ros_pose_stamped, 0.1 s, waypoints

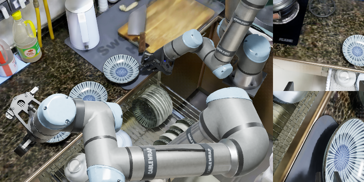R 410 -159 61, 61 30 -73, 66 32 68, 21. L 375 483 420, 49 1 -87, 1 -100 -1, 88. Camera -149 730 1337, 32 -49 -81, -83 -55 0
right_pose: {position: {x: 0.4098, y: -0.1586, z: 0.0607}, orientation: {x: 0.493, y: 0.789, z: 0.313, w: 0.192}}
right_gripper: {position: 0.0208}
left_pose: {position: {x: 0.3749, y: 0.4830, z: 0.4200}, orientation: {x: -0.967, y: -0.004, z: -0.256, w: 0.006}}
left_gripper: {position: 0.0875}

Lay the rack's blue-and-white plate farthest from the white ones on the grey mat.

right_pose: {position: {x: 0.3946, y: -0.1628, z: 0.0807}, orientation: {x: 0.494, y: 0.789, z: 0.311, w: 0.192}}
right_gripper: {position: 0.0361}
left_gripper: {position: 0.0876}
